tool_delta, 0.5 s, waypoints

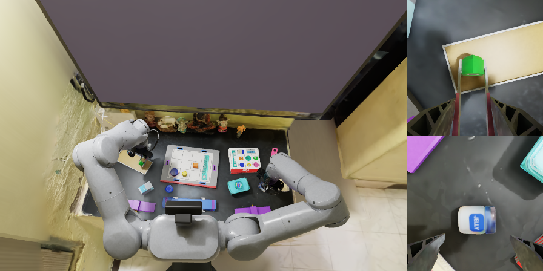R 352 1217 376, 0 100 0, -74 0 67, 63. L -288 1192 520, -4 100 -5, -78 0 63, 34. Camera 1285, 2 88 48, 100 -2 0

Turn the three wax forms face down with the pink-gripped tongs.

R500500500500500500502 L481500528500533503486
